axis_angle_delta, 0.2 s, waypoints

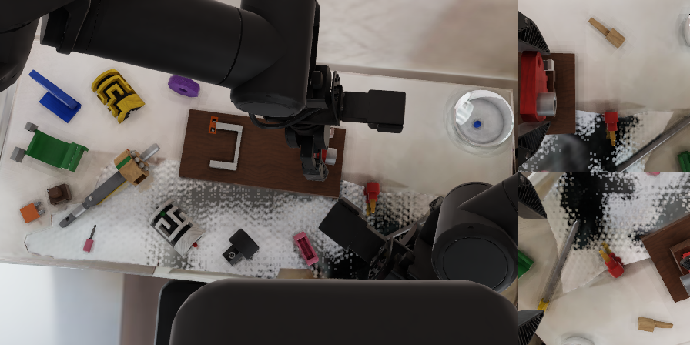R 232 -195 72, 36 -24 -90, 77 -47 44, 101. L 353 -47 56, -3 -26 -97, -100 4 1, 78. Camera 135 36 855, 21 2 -98, 9 -100 0

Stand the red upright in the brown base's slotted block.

right position: 0.0 0.0 0.0; rotation: -0.40 0.37 0.84 0.1; gripper: 10.0
left position: -0.1 0.1 -0.8; rotation: 0.87 -0.11 -0.48 0.2; gripper: 3.6
